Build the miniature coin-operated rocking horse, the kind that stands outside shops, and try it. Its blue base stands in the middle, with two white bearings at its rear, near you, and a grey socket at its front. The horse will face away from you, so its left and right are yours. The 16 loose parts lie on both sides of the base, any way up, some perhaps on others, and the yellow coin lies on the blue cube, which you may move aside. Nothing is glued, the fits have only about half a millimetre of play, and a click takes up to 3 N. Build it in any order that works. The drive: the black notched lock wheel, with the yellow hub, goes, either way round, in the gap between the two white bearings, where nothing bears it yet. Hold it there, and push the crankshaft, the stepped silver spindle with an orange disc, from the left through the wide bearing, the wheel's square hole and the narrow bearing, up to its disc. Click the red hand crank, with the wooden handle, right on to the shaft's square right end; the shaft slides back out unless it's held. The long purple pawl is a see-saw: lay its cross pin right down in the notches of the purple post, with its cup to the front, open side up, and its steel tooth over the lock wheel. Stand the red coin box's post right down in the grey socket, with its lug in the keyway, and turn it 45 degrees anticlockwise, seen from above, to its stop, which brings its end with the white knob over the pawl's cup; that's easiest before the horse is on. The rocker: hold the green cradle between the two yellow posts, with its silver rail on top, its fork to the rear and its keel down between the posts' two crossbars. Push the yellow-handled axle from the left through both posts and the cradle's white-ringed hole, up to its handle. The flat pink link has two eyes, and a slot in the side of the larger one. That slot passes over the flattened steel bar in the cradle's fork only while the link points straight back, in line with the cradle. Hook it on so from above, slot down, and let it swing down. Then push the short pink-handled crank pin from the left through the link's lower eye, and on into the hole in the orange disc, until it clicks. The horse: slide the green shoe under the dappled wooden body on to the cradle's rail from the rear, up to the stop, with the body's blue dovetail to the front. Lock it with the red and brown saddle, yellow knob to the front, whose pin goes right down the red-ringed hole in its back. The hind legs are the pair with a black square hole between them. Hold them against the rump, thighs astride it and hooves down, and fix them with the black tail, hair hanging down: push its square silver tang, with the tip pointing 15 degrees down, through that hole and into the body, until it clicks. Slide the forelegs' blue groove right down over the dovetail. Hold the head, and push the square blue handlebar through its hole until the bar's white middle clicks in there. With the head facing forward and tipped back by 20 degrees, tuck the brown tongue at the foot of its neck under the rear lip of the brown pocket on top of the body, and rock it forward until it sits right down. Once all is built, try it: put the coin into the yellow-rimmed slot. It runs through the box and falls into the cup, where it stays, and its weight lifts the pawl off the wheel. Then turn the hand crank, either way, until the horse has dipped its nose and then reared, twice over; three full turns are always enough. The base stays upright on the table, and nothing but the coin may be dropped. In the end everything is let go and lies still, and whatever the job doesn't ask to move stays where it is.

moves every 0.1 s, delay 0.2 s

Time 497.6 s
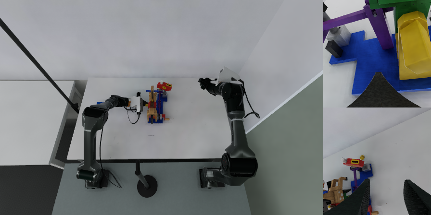C560 R556663377481572566587543478042 L484739393586548520505530405000

L508492501495496489500
L507490502497496491500
L505490504498497493500
L502492504499497495500
